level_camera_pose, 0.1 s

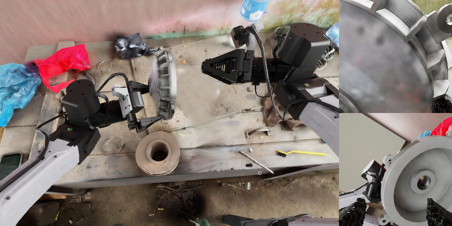R 89 373 290, -99 8 13, 14 86 49, 60. L -32 467 246, 95 13 30, 27 19 -94, 80. Camera 704, 0 91 42, 100 0 0
R522593323401508513514586549060 L492617311595513530527519406080

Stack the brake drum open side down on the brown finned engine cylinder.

R531602324405520524529585544060 L492615310592527530524522405039
